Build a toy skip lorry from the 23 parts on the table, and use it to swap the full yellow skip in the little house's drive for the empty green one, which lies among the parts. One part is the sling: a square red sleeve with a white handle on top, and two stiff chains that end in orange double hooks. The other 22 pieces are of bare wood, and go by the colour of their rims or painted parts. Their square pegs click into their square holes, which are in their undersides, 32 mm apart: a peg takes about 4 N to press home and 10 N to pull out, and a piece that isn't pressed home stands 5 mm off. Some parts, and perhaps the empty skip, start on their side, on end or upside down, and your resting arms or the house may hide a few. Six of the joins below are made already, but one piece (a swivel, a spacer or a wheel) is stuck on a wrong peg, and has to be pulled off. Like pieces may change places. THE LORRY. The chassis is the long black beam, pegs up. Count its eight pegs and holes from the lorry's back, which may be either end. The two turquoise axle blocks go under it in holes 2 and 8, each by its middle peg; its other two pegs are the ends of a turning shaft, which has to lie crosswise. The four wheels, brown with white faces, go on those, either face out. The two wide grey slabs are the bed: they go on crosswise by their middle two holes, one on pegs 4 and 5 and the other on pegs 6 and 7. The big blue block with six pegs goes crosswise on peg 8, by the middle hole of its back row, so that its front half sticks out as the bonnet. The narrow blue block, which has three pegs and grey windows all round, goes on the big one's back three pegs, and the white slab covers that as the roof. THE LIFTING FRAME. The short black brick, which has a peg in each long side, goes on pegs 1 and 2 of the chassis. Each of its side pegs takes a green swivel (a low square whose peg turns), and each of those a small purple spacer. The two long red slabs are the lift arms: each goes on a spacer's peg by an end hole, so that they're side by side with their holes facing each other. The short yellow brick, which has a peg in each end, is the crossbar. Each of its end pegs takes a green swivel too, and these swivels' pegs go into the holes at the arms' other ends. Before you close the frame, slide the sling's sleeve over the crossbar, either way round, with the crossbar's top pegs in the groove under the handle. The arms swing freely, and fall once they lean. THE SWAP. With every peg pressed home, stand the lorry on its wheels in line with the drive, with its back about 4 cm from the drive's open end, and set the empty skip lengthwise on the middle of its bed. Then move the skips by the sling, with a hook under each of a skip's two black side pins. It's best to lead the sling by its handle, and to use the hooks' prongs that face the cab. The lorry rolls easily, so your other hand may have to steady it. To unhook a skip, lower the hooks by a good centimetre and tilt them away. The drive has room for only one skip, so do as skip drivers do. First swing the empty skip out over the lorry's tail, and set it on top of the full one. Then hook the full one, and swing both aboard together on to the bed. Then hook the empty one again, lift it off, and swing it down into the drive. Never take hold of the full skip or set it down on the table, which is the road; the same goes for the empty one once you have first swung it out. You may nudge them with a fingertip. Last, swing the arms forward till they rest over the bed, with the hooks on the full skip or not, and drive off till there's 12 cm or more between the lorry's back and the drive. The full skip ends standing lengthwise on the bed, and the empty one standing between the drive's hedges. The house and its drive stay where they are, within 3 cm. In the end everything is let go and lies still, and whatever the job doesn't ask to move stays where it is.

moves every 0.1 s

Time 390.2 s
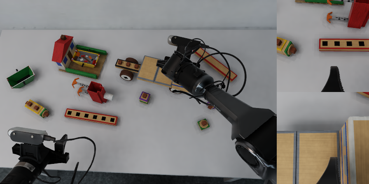C565 R527680353518586547595498468057 L432671296512565575598503481057

R494471482
R505470479500498502500 L496495506498501504500
R516471478499496502500 L493489512496502508500
R519479480499496502500 L492487514496503510500
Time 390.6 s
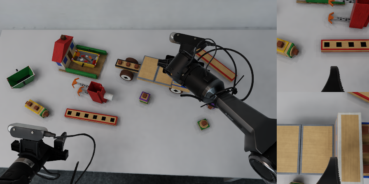C565 R528669347514586549596501472057 L431669298511567573598506480057

R525484480499495501500 L489486518495504511500
R531488478499495501500 L487488521493505512500
R534487476499494501500 L486487524492506513500
R522492485500495502500 L492490516494505509500
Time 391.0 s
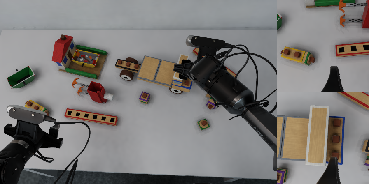C565 R538663339511587549597501477057 L427664305505572569595518474057

R520493484501495503500 L490492518494505509500
R523494480501494503500 L485494522492505510500
R527492475502493503500 L481494528491507512500
R528493472503493503500 L478496531490508512466
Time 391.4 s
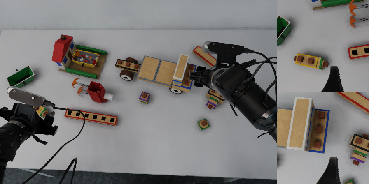C565 R546659331506586551599503483057 L422662313500578563591527467050

R527495471504492503500 L476498532489508512466
R524497472504493502500 L476500531489508511481
R522500472505493502500 L475504530489508510500
R520502472505493502500 L473508530489509510500
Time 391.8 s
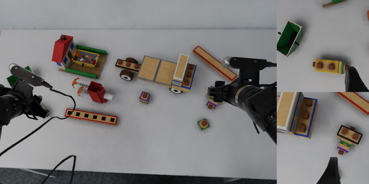C565 R555657321500584555599505491057 L415663324495585553583533456024

R519504472506493502500 L471510530489509510500
R512503481504495501500 L480507521492507507500
R510505482505496501500 L479510519492507506500
R511507481505496501500 L475513520491507505500
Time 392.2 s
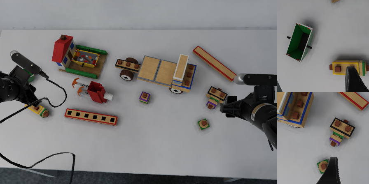C565 R561658312497581559600506497057 L407666333491589545577535446024

R513510477506495501500 L471516524489508506500
R509508483505496501500 L478513518491507505500
R507509484505496501500 L477515516492507504500
R506510484506496500500 L474518516491507504500
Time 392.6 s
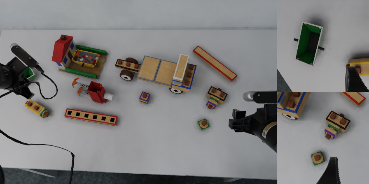C565 R564660305494577563600505503057 L399671340490592538570534437024

R507512481507496500500 L470522518490508504500
R505510486506497500500 L478518513492506503500
R505511488506497500500 L477520510492506503500
R504512488506497500500 L475522511492507502500
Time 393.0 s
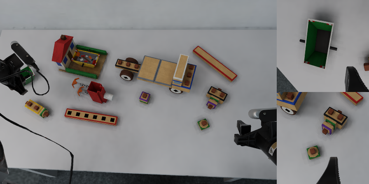C565 R567663299493572569600503507057 L391679346489595531564530429024

R504514486507497499500 L471525511491508502500
R503511489506498500500 L477521508492507502500
R502510493505498500500 L481519505493506501500
R502509495505498499500 L484516504494505501500
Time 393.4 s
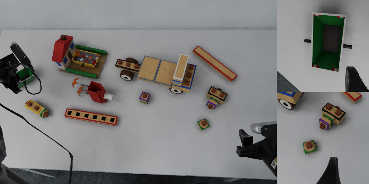C565 R569667294493569572600501510057 L383686350489596524558526423024

R500509496505498500500 L485515502495504501500
R500508497504499500500 L487513501495504501500
R500507498503500501500 L489511501496503500500
R500505499503500501500 L491509500496503500500
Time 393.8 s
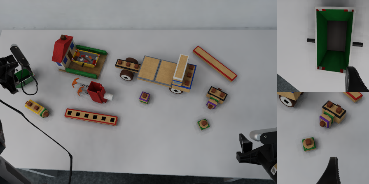C565 R569669293492566574599499511057 L379691351489597521554524419024

R500504500 L493507500497502500500
R500504500503500501500 L494507500497502500500
R500504500 L494506500497502500500
R500504499502500501500 L493506499497502500500
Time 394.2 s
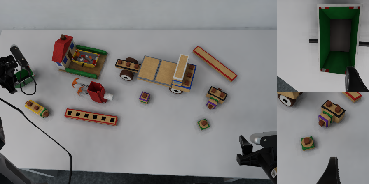C565 R569670292493565576599498512057 L377693352489597520553523418024

R499503500 L494505498497502500500
R499503501 L497503498
R499503502 L498501498
R499502502 L499500498
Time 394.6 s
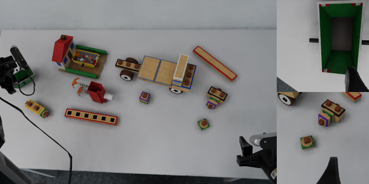C565 R569671291493565576599497512057 L376694352489598519551522417024

R499501502 L499500498
R499501502 L500500497
R499501502 L500500497
hold
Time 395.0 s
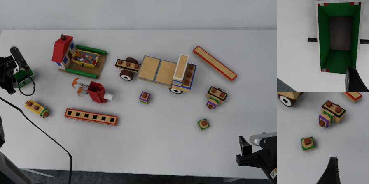C565 R569671292492564576599499511057 L377694352489598518552521417024

hold
hold
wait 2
L500509502500497500500
L500516503501496500500
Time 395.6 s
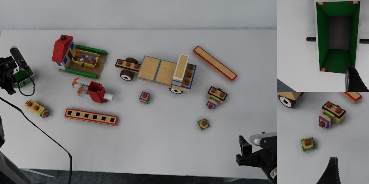C565 R569671292492564577599499511057 L376695352489598517552520417024

L500520504501495499500
L502516503501496499500
L502515502
L502514502
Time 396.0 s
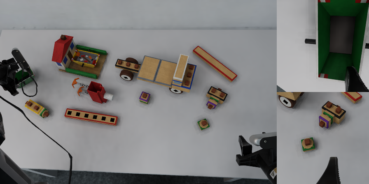C565 R569671292492564577599499511057 L376699352489598517555520419024

L502514502
L502511502
L502510501
L502511501
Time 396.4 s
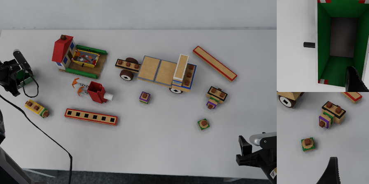C565 R569671292492564577599499511057 L375701353489598517555520419024

L502512502
L502512502
L502510501
L503507500
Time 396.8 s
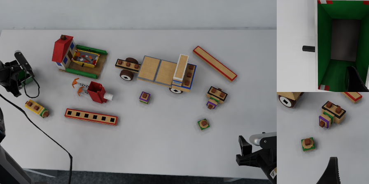C565 R569671292492564576599499511057 L375704353489598517555520419024

L503505500
L503504500
L503504500
L503504500
L502504500
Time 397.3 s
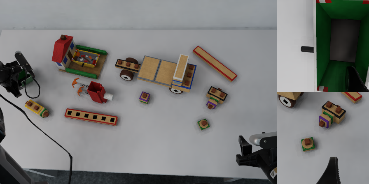C565 R569671292492564576599499511057 L375704353489598517556521420024

L502502500
hold
hold
L501501501
L501501501
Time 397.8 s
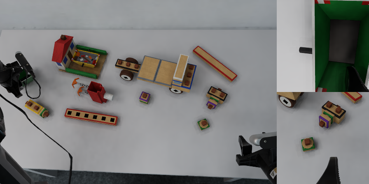C565 R569671292492564576599499511057 L376705353489598517556520420024

L501501501500500500477
L501501500500500500477
L501500500499500500491
hold
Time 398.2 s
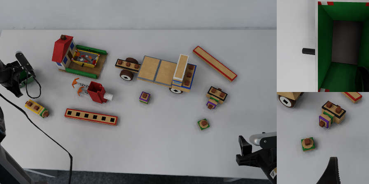C565 R569671292492564576599499511057 L376705353489598518556521420002

hold
hold
hold
hold
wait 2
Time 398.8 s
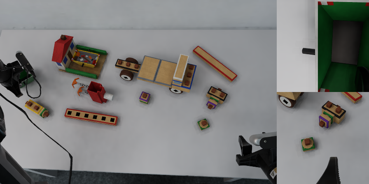C565 R569671292492564576599499511057 L376705353488598517556521420002

hold
hold
L500491500
L499482500
L504465505503501502499
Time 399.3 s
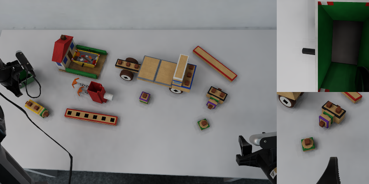C565 R569671292492564576599499511057 L376704353489598515556519419002

L508449512508502504499
L514433516512504505499
L518425518514505506499
L524424515514505506499
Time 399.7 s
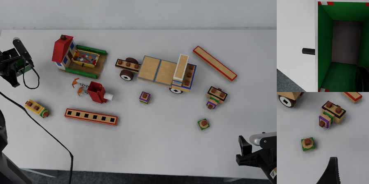C565 R569671292492564576599499511057 L382685357486596525551529419002

L529426513514506505499
L540436512512508504499
L549445512511510503499
L550461510508510502499
